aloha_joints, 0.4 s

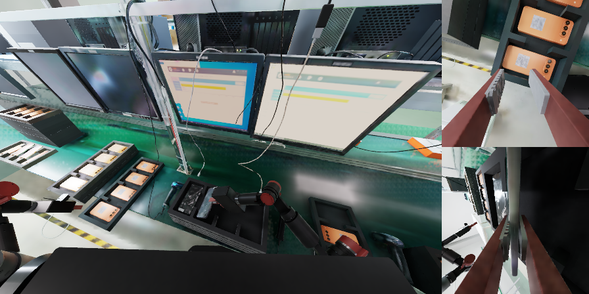R joints 123 -87 -129 -89 47 69 60, 380 50 168, 23 73 -65, -19 -62 -76, 9. L joints -89 -61 43 -100 -36 103 33, 339 739 149, 35 1 -94, 3 -100 0, 30. Torso joints 651. Base. Head 0 41. Camera 108 -3 789, 73 2 -68, 3 -100 -1
[-1.558, -1.056, 0.742, -1.745, -0.625, 1.804, 0.574, 0.43, 2.141, -1.524, -2.248, -1.553, 0.828, 1.196, 1.053, 0.12, 0.651, 0.000, 0.000, 0.000, 0.000, 0.720]

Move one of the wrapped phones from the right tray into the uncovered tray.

[-1.558, -1.056, 0.742, -1.745, -0.625, 1.804, 0.574, 0.43, 2.138, -1.535, -2.259, -1.526, 0.824, 1.174, 1.041, 0.32, 0.651, 0.000, 0.000, 0.000, 0.000, 0.719]
